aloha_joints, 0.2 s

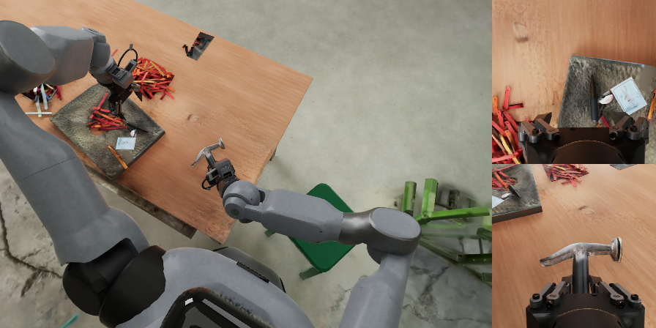R joints 6 85 -74 101 95 -23 43, 360 279 783, 38 60 -71, 85 -53 0, 27. L joints 102 44 -6 -76 -43 -27 39, 383 616 842, 1 0 -100, -100 3 -1, 89. Camera 103 7 1697, 32 18 -93, 48 -88 0
[1.772, 0.760, -0.106, -1.330, -0.751, -0.465, 0.672, 1.00, 0.108, 1.483, -1.288, 1.770, 1.666, -0.397, 0.758, 0.30]

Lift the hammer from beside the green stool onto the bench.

[1.772, 0.760, -0.106, -1.330, -0.751, -0.465, 0.672, 1.00, 0.092, 1.486, -1.307, 1.748, 1.646, -0.384, 0.739, 0.00]
